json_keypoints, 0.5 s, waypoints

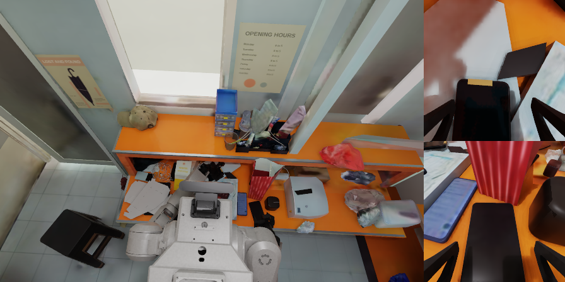R 272 -361 52, 86 21 -47, 24 -97 1, 89. L 571 -69 60, 29 -54 -79, -85 -53 5, 89. Camera -102 -21 1536, 54 1 -84, 5 -100 2
{"right": {"points": [168.7, -385.8, 108.5, 258.4, -307.6, 51.7, 284.8, -413.6, 52.5]}, "left": {"points": [535.8, -4.5, 155.1, 524.8, -97.9, 62.7, 617.3, -40.2, 57.8]}}

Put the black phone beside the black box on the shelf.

{"right": {"points": [168.1, -386.1, 98.9, 257.5, -307.6, 42.2, 284.3, -413.4, 43.0]}, "left": {"points": [550.5, 2.3, 143.0, 536.7, -89.8, 49.6, 629.7, -33.1, 43.7]}}
